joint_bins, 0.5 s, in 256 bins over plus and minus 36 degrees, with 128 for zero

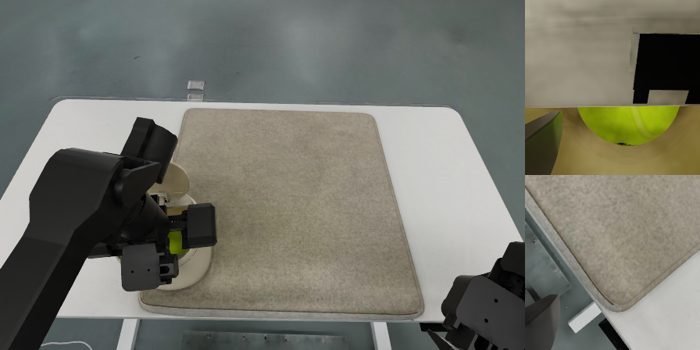R joints 21 59 84 -88 0 -40, 177 -184 181, 43 16 -89, 80 -51 30, 70. L joints -7 84 85 -84 -2 162, 266 225 101, 13 3 -99, -19 98 0, 66. Camera 98 58 576, 55 2 -83, 7 -100 2

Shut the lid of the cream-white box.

128 128 128 128 128 128 207 128 123 147 117 128 128 196
